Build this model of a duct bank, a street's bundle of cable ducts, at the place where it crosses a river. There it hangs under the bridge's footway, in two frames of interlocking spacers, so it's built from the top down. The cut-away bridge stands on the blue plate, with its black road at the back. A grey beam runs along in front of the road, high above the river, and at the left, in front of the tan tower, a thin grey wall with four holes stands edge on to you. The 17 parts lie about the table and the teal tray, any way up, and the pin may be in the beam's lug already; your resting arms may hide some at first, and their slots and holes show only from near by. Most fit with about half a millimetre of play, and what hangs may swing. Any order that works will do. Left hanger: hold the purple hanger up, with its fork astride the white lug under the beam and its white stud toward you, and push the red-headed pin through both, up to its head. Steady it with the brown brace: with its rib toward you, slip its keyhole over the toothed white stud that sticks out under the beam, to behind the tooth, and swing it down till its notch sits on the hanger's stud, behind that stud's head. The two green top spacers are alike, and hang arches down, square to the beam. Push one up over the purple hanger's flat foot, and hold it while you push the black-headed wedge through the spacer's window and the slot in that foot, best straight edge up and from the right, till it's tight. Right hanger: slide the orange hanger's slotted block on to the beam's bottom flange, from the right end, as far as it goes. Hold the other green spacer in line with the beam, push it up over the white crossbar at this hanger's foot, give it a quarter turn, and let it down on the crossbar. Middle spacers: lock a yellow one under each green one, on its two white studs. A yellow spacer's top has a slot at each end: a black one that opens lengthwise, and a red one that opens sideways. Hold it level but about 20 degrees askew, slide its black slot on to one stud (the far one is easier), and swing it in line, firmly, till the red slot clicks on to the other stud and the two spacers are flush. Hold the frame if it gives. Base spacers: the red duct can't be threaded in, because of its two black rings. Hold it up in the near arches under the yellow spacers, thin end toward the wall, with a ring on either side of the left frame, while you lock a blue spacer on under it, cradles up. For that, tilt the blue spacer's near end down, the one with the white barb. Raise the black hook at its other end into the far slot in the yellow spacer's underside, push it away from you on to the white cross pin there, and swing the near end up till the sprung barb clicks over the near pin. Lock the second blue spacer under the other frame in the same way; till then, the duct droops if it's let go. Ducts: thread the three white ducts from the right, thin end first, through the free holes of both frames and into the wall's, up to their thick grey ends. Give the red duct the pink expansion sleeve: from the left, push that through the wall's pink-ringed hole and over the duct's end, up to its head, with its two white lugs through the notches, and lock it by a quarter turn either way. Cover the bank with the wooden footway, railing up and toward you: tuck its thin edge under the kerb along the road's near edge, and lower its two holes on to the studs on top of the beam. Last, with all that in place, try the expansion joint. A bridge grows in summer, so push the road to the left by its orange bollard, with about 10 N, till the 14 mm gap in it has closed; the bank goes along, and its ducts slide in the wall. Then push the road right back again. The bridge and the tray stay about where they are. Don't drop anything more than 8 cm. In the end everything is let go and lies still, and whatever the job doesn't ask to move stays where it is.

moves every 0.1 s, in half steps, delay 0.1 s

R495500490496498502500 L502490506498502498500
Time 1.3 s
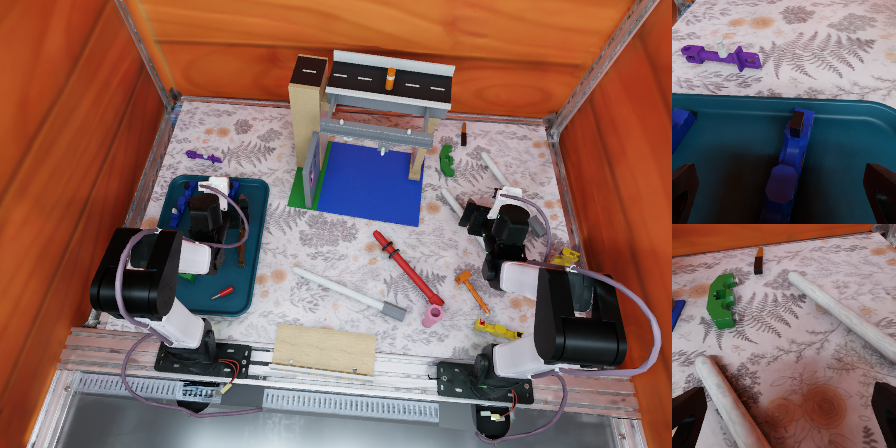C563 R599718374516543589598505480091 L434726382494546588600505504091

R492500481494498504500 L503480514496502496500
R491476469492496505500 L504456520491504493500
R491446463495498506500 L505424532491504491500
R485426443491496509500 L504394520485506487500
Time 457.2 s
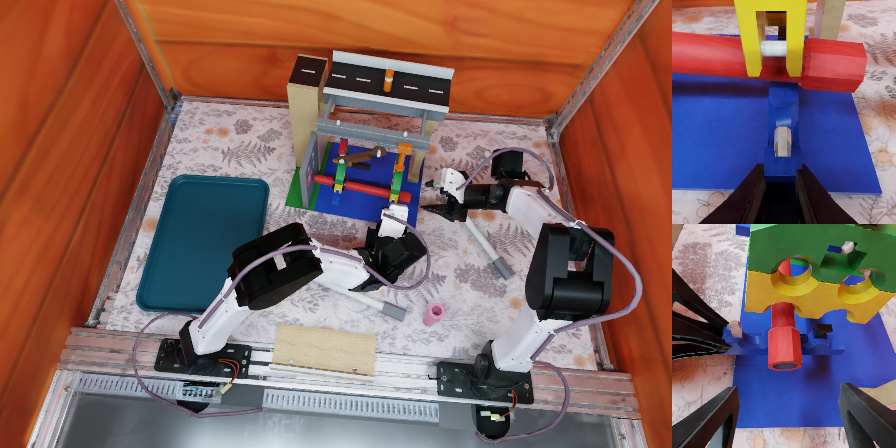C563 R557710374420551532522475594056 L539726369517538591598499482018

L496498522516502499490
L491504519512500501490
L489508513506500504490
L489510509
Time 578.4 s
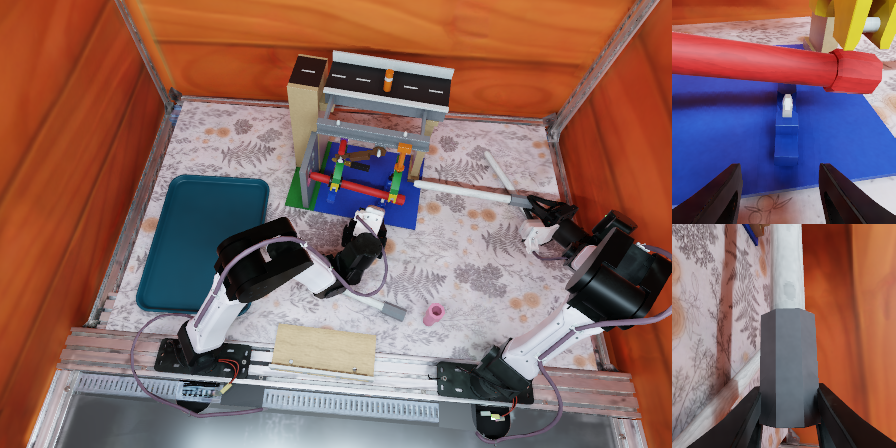C563 R621713374451521585505404527028 L530728369535531589593497464044

L496520494496502506500
L494516496496500506500
L492512497
L494510496
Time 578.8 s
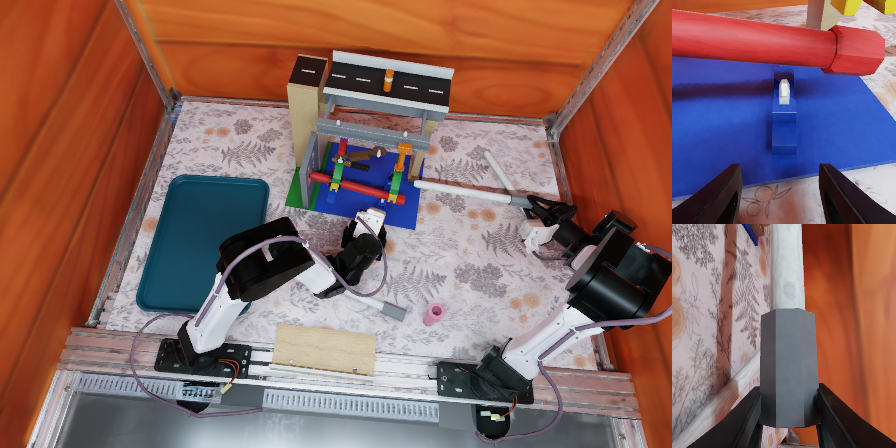C563 R621713374451521585505404527028 L530730369536533587593499463044

L494506498
L494504498
L496504498
L496502498
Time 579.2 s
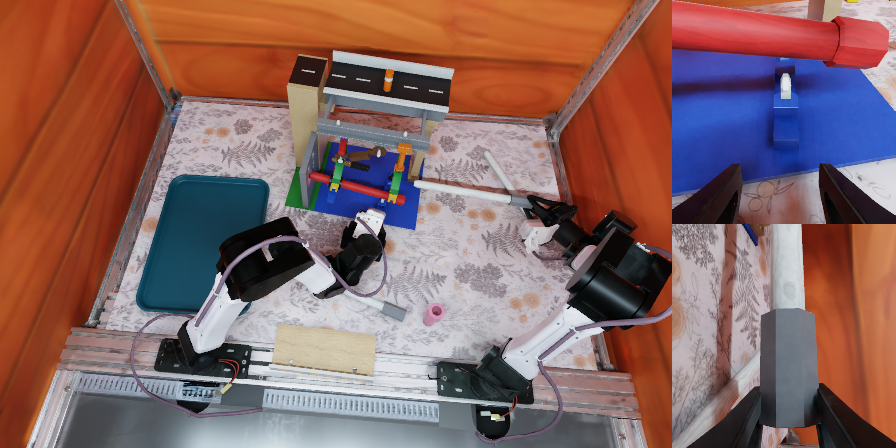C563 R621713374451521585505404527028 L529731369535534587593499463044

hold
hold
hold
hold
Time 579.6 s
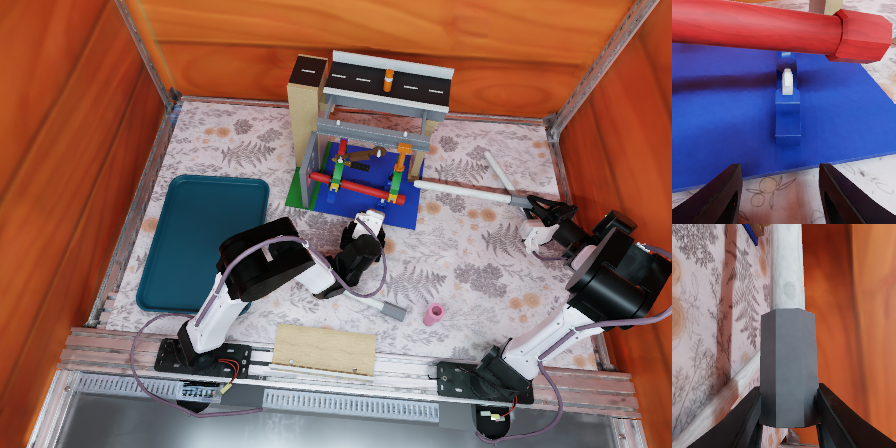C563 R621713374451521585505404527028 L529732369535534587593500463044

hold
L502498506
L505500512
L510502521502498498500
L513502531
L515502533502498500500
L517500531500498502500
L518498527
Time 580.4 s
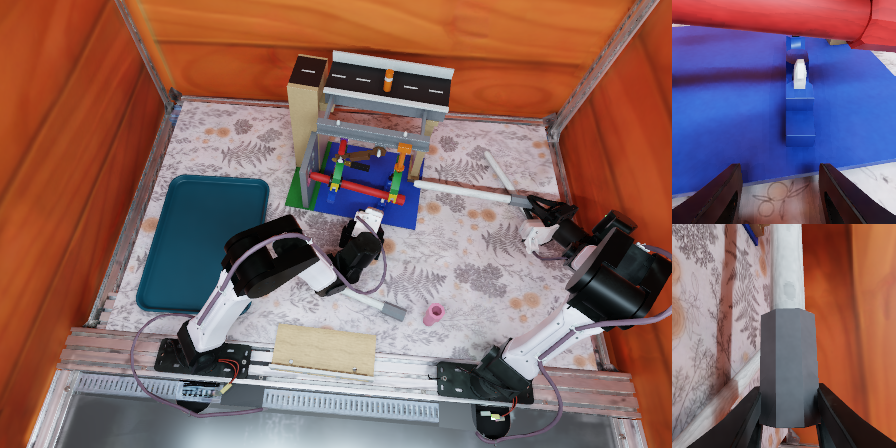C563 R621713374451521585505404527028 L528735372532535588594501465044

L518500523
L518498523
L520494524504504498500
L518494521
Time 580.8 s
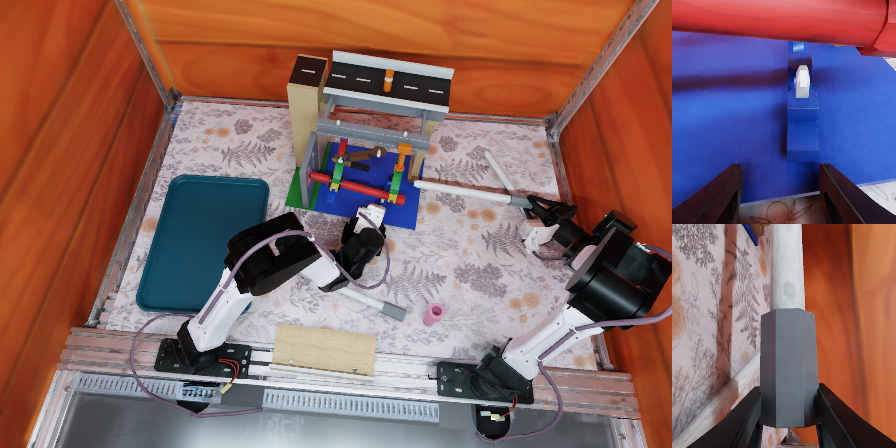C563 R621713374451521585505404527028 L529735374531536588594502466044

L518494519
L520492520504502496500
L520492518
L518492519504502496500
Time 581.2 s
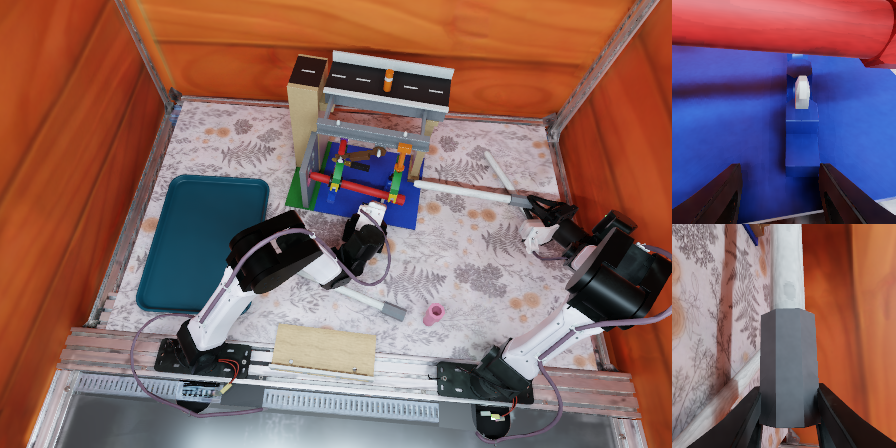C563 R621713374451521585505404527028 L530735376532535588594501465044

L515490517504502496500
L515490515504504496500
L515490513504504496500
L515490511
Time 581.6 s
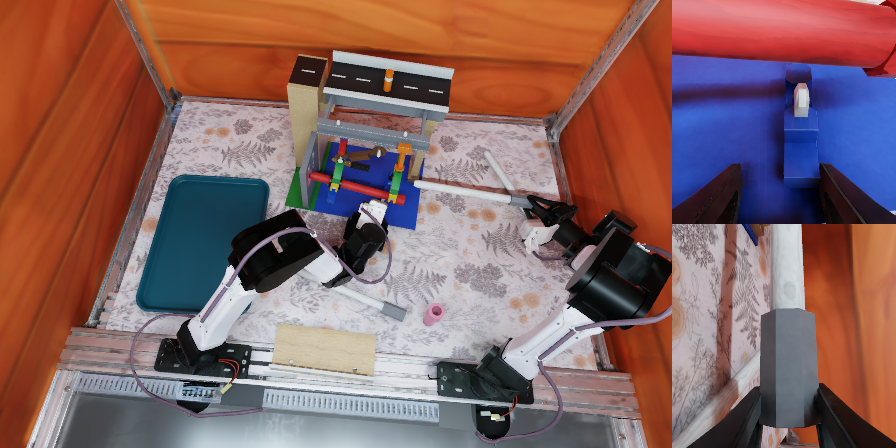C563 R621713374451521585505404527028 L531735377532535588594501465044

L513490509
L513490509
L513490509
L513490509
L508492505
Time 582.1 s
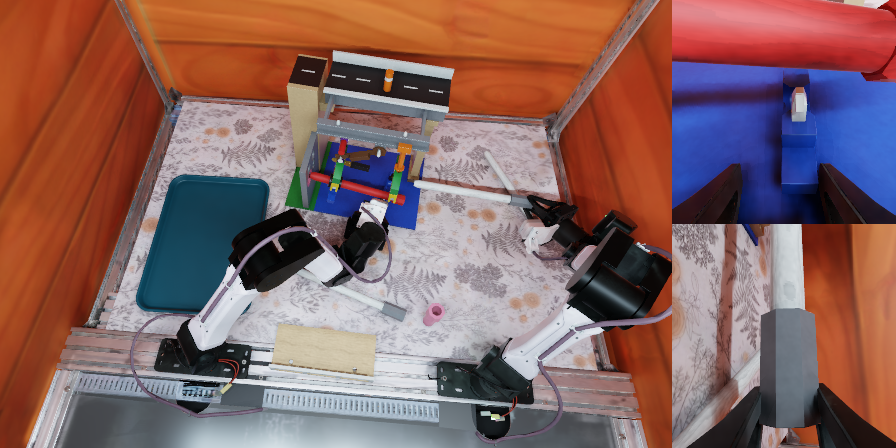C563 R621713374451521585505404527028 L532735378533534588594501465044

L506492504
L504492502
L504492502
L502492502
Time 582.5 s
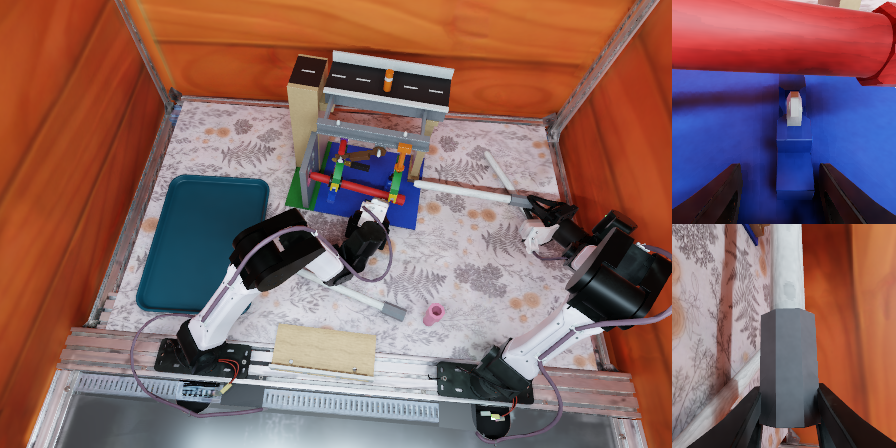C563 R621713374451521585505404527028 L532735379534534588593501464044

L502494502
L502494500
L500496500
hold
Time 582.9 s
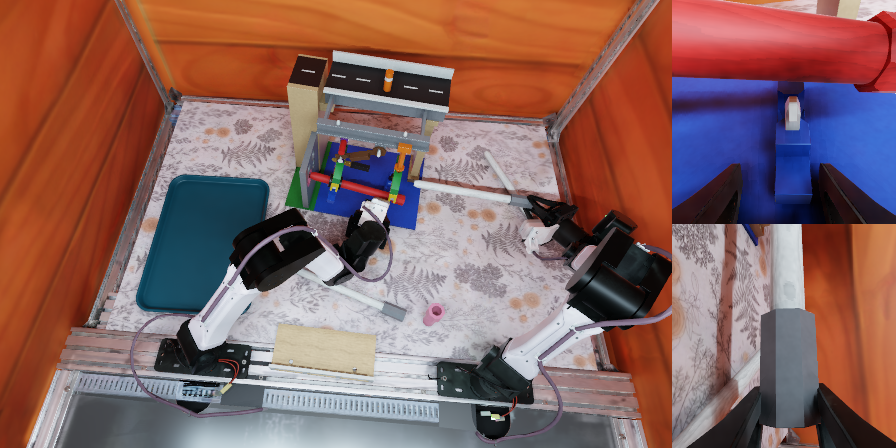C563 R621713374451521585505404527028 L532735379534533588593500464044

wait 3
L500498500500498500460
L500498500500498500460
L500500500500498500478
L500500500500500500483
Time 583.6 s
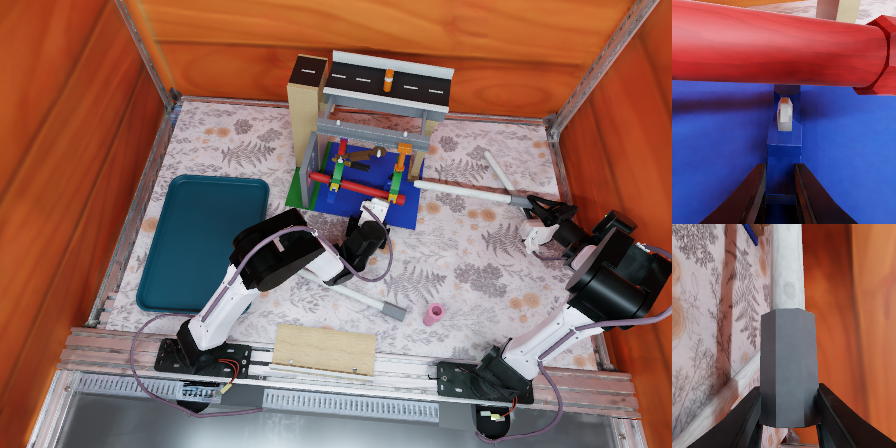C563 R621713374451521585505404527028 L533735379534533588593500464018

L500500500500500500483
L502500498498500500483
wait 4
L496492496
L492486495
L489476487502498496490
L486468481504496494490
L481468467504496494490
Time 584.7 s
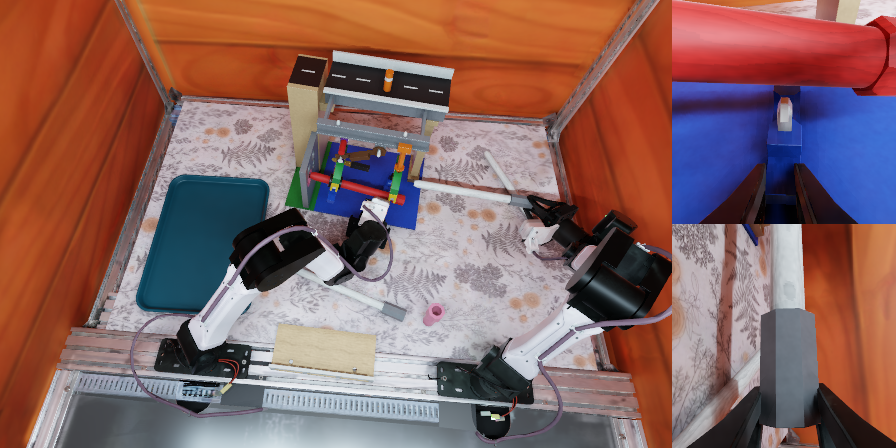C563 R621713374451521585505404527028 L533735379534533588593500464018

L475470458504494494490
L476474452504496494490
L476478456504496494490
L479480470504496494490
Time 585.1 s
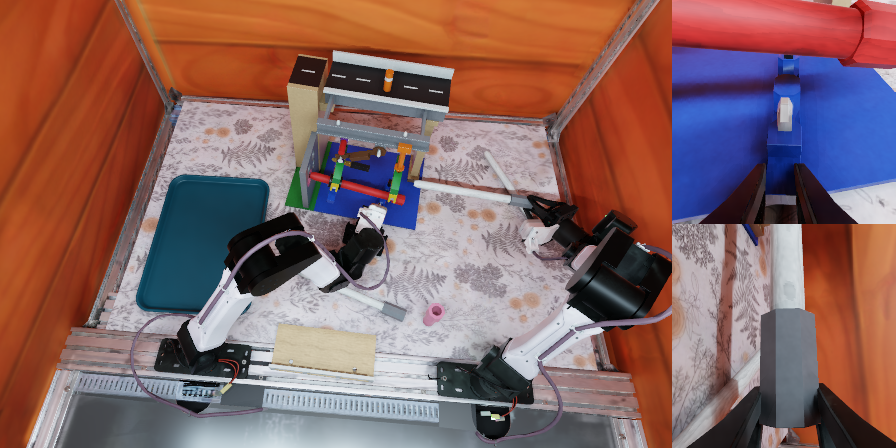C563 R621713374451521585505404527028 L531734374534534587593500463018

L480480476504494496490
L480482476504494496490
L480484474504496496490
L480484476
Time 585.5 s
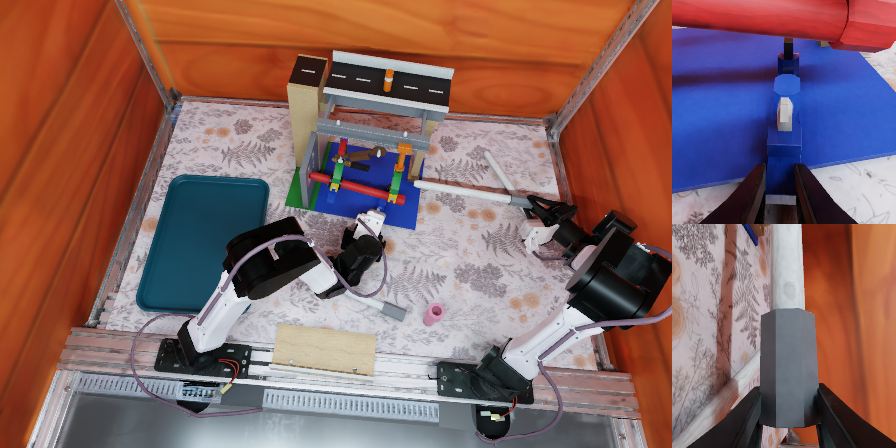C563 R621713374451521585505404527028 L529734369535534587593500463018

L480484482
L482488481502496498490
L482490479500498500490
L484490481
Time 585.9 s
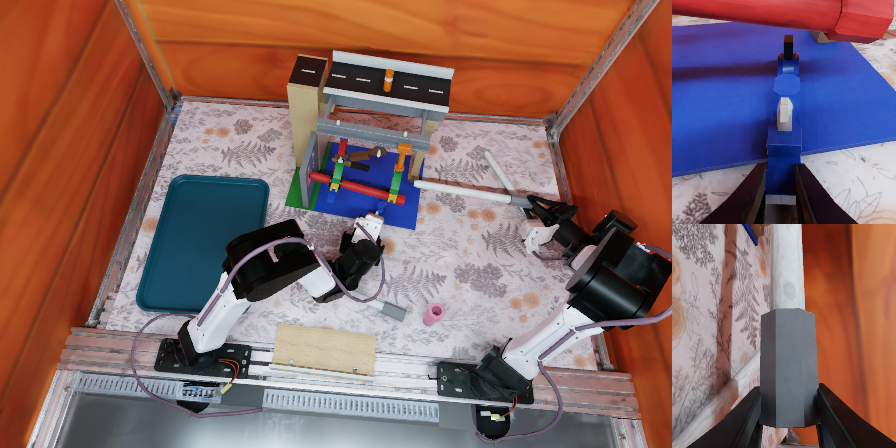C563 R621713374451521585505404527028 L529734367535534587593500463018

L485490483
L485490487
L485490489
L485490489
L485490491
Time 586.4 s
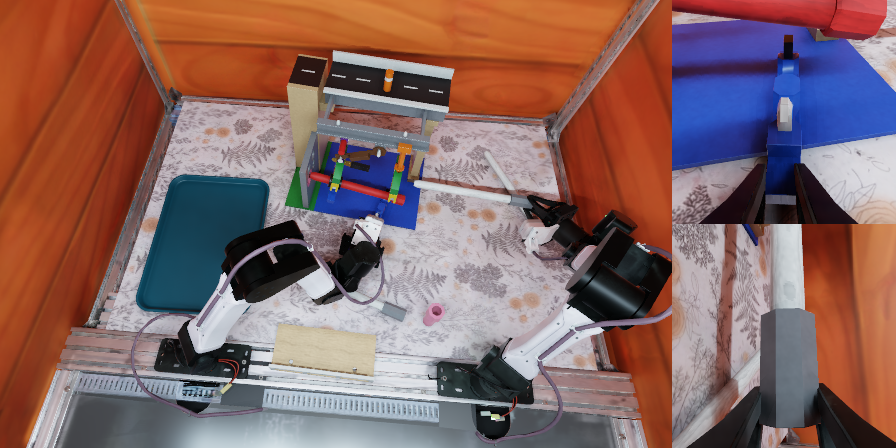C563 R621713374451521585505404527028 L529734366536534587593500462018

L487492493
L492492499
L494492502
L498494502
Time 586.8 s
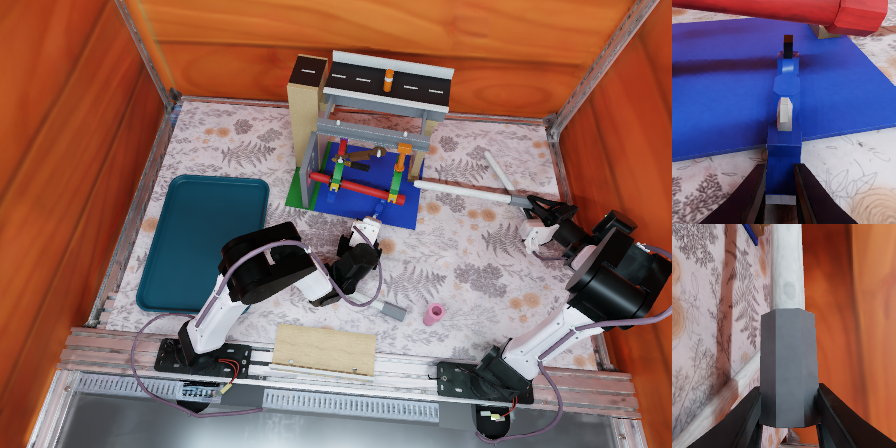C563 R621713374451521585505404527028 L527734365535534587593500463018

hold
hold
hold
hold
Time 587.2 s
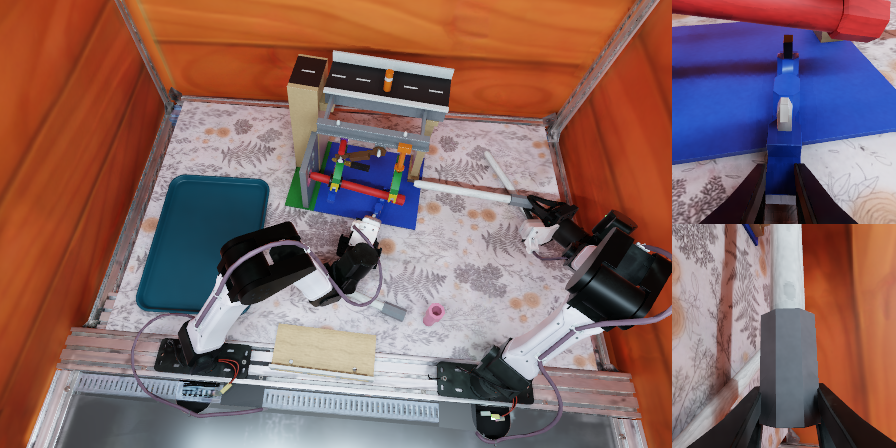C563 R621713374451521585505404527028 L527733365534534588593500464018

R502502494494506504490
R501504486491510507490
R500508472479518514490
R495514460468524523490
R493526440453534534490
R494540424441542545490
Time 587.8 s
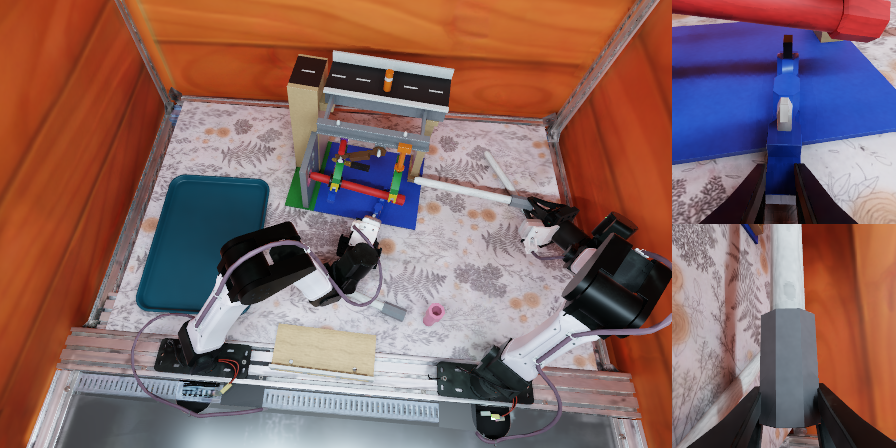C563 R620712372455524586510406532028 L527733365534534588593500464018

R489558409432550552490
R484568401426552556490
R478574399425552560490
R474576400423554562490
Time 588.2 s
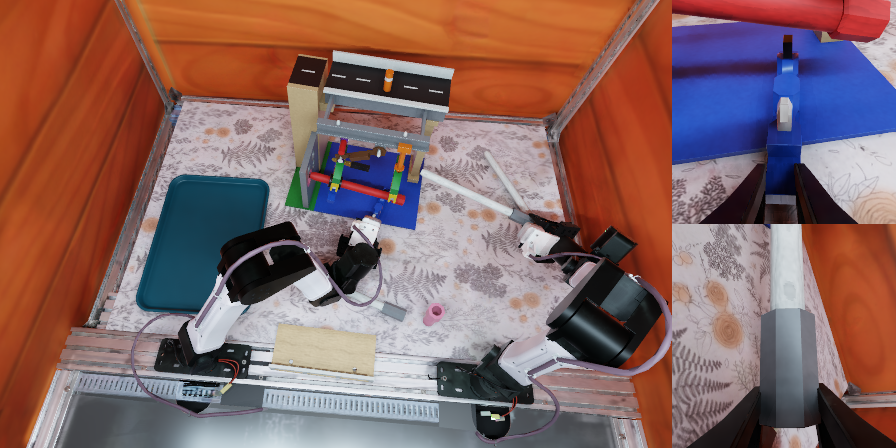C563 R619715360468540586536421550028 L527733365534534588593500464018

R472568408425552562490
R473558418425550562490
R469554418427550560490
R465550417427548560490
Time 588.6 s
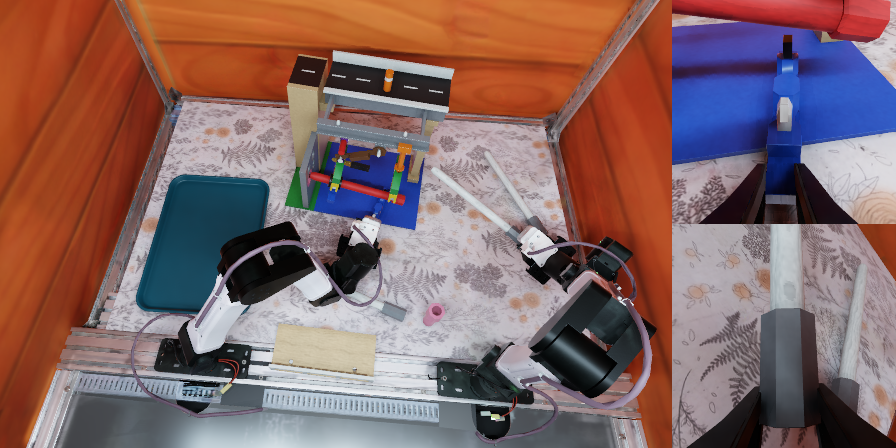C563 R616721349474559577565452559028 L527733365534534588593500464018

R466536425434544554490
R468524432442538547490
R474516448455528536490
R479510460466520527490
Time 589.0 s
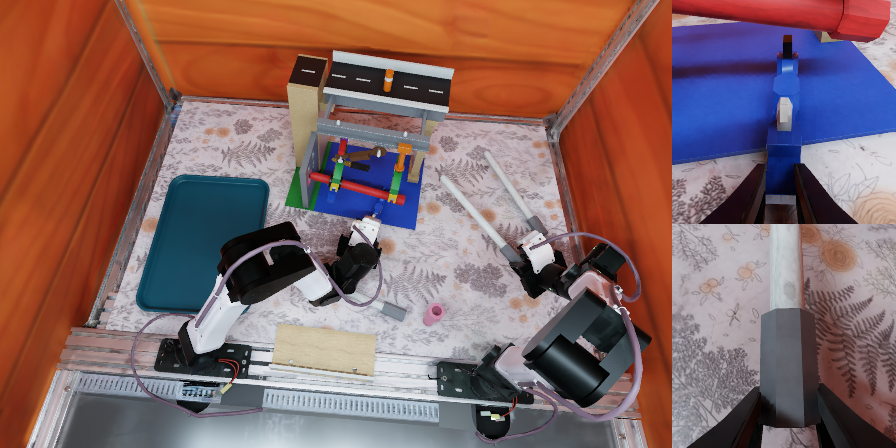C563 R612726339473573562584486552028 L527733365534534588593500464018

R484506473479512518490
R489500483487508511490
R493496491493504507490
R496496494494502504490
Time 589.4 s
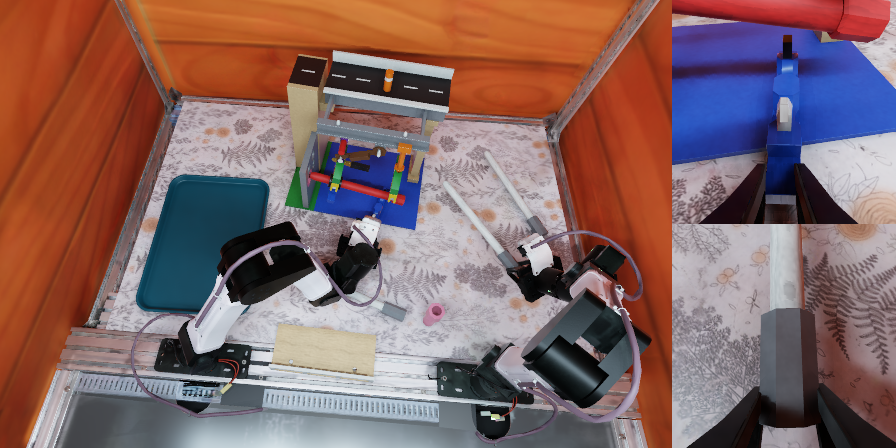C563 R610728336471577557588497548028 L527733365534534588593500464018

R496496496
R498496496
R498496498
hold
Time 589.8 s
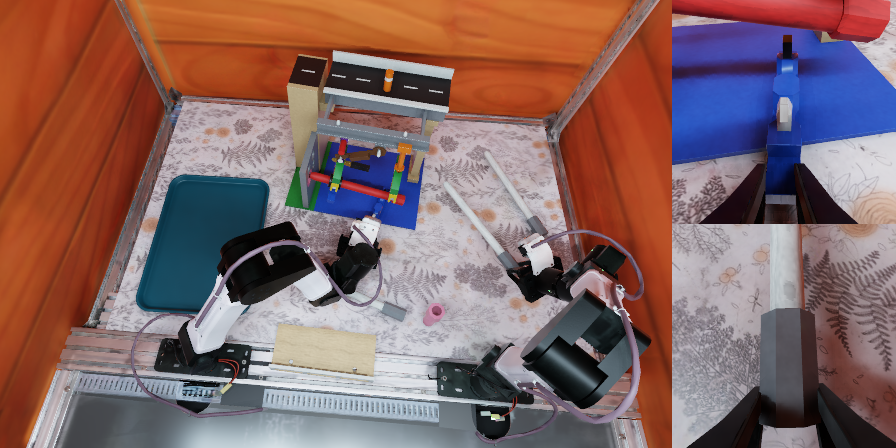C563 R610728335471578556588499547028 L527733365534534588593500464018

hold
hold
hold
hold
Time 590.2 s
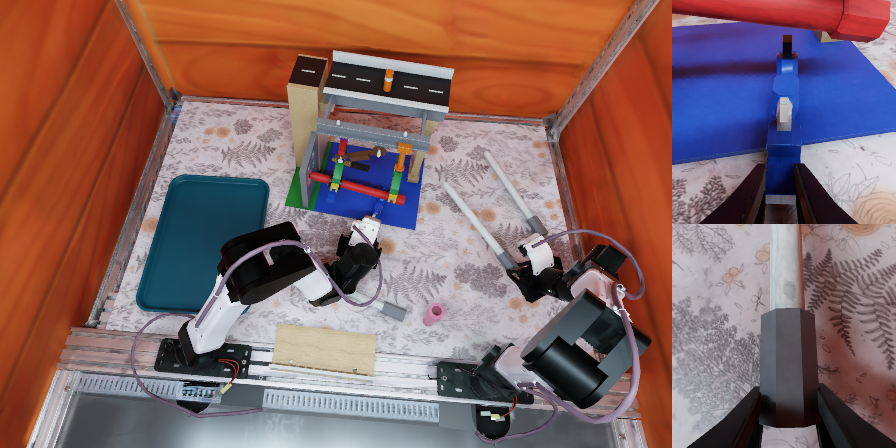C563 R610727335470578555588500547028 L527733365534534588593500464018

hold
R500506500
R500512500
R500516500
R498522498
R498528496
R500534494498502502490
R497538492
R493544491
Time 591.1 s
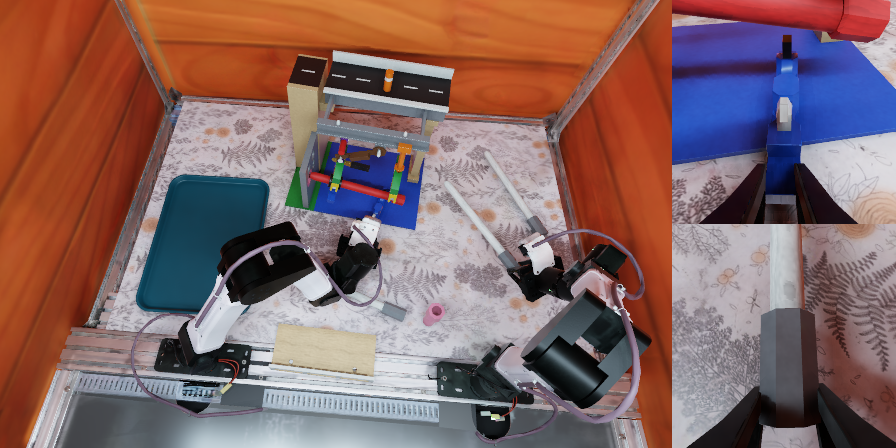C563 R611728336471578556588499547028 L527733365534534588593500464018

R493544491
R493544491
R493540493
R495540492
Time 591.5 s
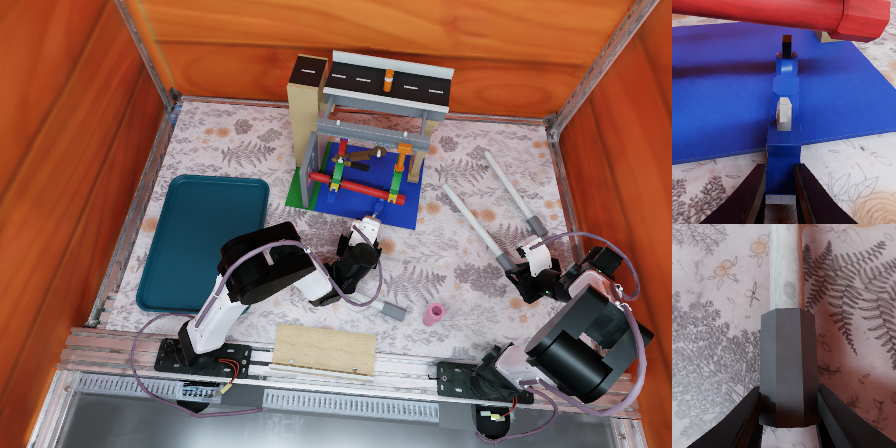C563 R610731335471578555588500547028 L527733365534534588593500464017

R495542492
R493540491
R491540489
R493538491
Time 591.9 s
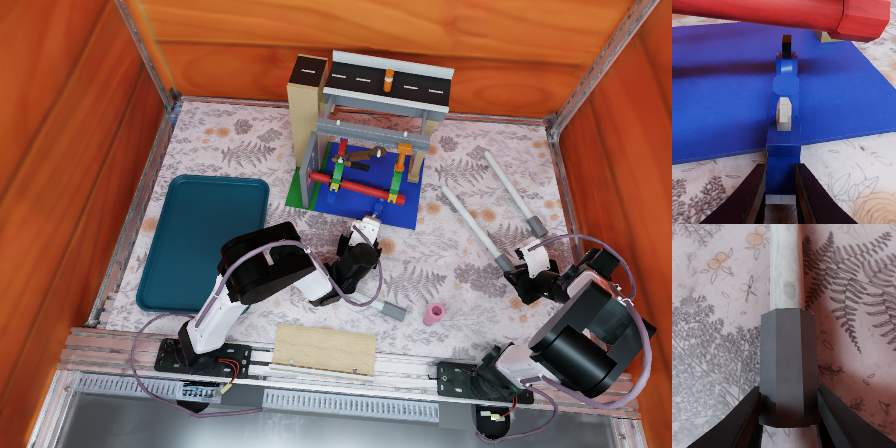C563 R610733335471578556588500547028 L527733365534534588593500464018

R493536491
R493532491
R493528491498500502490
R493526491
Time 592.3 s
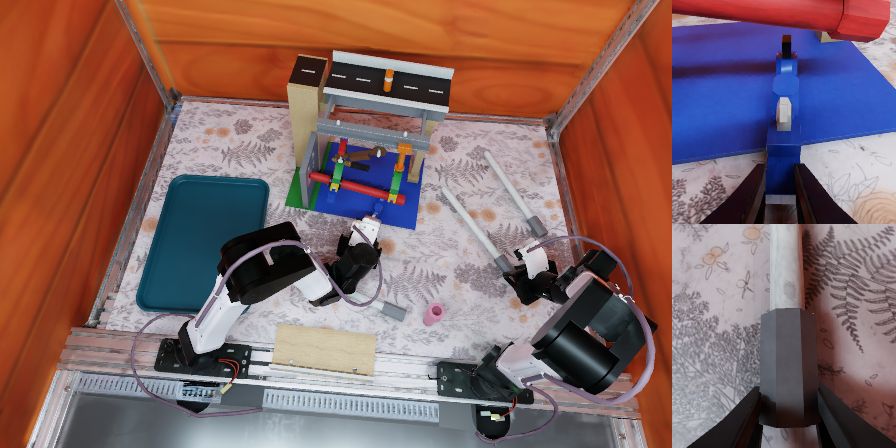C563 R611734336471578556588500547028 L527733365534534588593500464018

R493524491
R493518493498500502490
R498508496
R498508496
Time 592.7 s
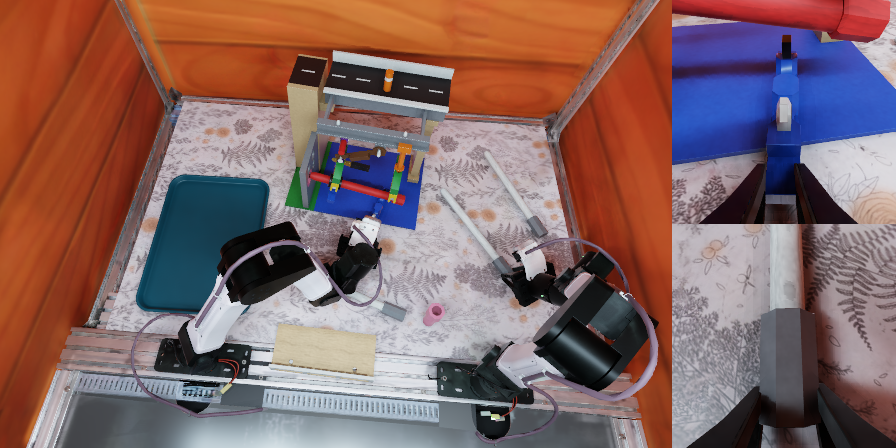C563 R610736335470578556588500547028 L527733365534534588593500464018

R498508496
R498508494
R498508494
R500500500
hold
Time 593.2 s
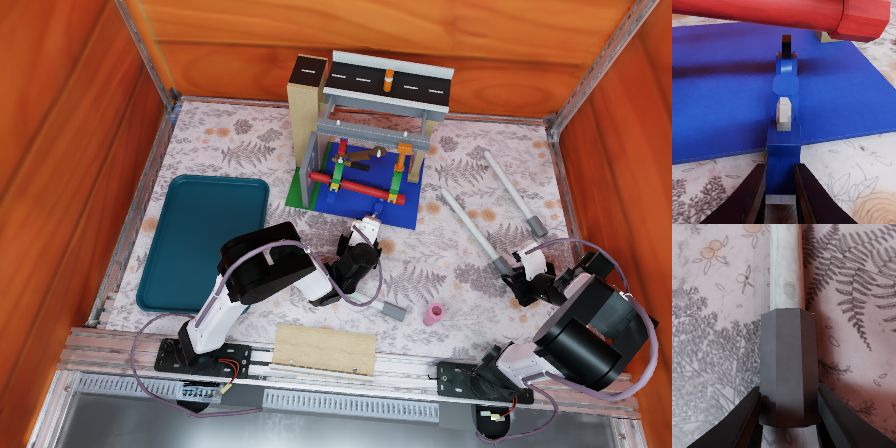C563 R610736335471577556588500547028 L527733365534534588593500464018

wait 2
R498484506504498502522
R497468514510498503522
R497468514510498503519
R499470516510498503500
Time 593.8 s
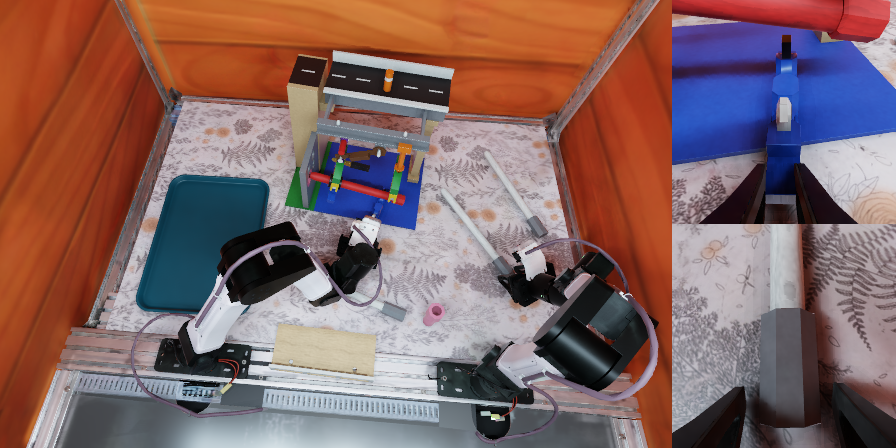C563 R610736335470577556588500547048 L527733365534534588593500464017

R501470516510498501500
R501470514510498501500
R503466510510498501500
R504462506510496499500
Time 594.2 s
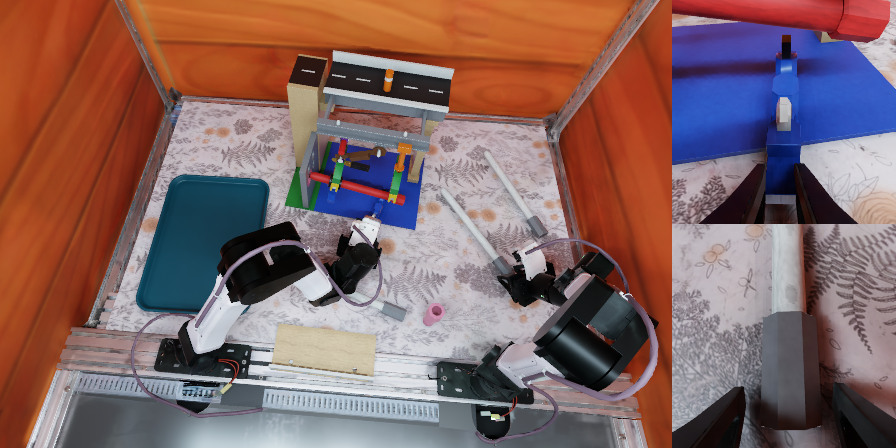C563 R610736336470577557588500547049 L527733365534534588593500464017

R511448491508498499500
R514440477506496500500
R512434475506494500500
R504434476506490502500
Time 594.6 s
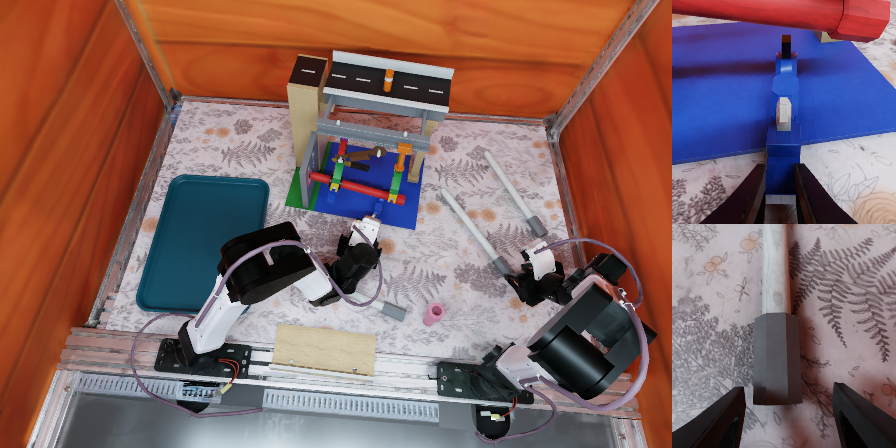C563 R612731335471575559589498546049 L527733365534534588593500464017

R485448509508480505500
R473460540513474509500
R450462578521464512500
R430466600523454516500
